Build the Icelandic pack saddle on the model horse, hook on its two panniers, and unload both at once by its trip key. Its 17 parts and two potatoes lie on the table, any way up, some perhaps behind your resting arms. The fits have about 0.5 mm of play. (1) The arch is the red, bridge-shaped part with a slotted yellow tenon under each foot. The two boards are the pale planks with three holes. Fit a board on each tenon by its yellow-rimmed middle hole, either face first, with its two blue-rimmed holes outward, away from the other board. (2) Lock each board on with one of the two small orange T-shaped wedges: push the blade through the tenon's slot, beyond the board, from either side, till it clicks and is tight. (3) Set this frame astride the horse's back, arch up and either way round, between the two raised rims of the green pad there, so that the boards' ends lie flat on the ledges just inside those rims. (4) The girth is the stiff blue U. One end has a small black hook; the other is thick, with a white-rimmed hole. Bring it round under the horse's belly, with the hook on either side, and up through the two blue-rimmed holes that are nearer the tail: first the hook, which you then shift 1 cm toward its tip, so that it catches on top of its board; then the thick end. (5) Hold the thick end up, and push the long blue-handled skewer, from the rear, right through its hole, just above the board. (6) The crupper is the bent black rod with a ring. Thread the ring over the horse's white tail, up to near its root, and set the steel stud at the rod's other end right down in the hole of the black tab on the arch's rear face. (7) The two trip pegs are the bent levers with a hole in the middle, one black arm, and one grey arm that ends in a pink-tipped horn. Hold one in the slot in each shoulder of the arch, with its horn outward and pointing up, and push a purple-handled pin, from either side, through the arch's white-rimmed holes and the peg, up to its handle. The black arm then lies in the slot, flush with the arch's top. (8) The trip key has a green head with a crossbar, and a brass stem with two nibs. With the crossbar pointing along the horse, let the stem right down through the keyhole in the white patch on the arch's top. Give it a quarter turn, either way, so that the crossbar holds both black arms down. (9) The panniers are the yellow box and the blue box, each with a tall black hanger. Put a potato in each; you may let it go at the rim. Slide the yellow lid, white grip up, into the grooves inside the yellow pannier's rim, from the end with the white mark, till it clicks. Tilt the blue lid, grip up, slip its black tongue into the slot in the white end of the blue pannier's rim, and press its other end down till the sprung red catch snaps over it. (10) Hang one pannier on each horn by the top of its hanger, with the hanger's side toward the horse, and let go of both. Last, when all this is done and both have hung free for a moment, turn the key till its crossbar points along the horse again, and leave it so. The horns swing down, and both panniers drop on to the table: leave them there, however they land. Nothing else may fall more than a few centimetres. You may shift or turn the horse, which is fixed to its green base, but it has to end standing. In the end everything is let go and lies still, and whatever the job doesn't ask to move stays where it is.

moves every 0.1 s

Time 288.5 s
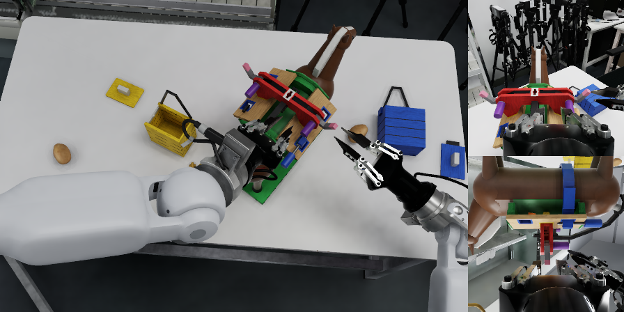C569 R549704339422482560439501421022e596737205 L522698343554552566577501437025e399629274

R515504491 L482489525500497502500
R508502484499505502500 L491493513
R503501475498510505500 L499497503
R498501466498512507518
R497498463498512507518
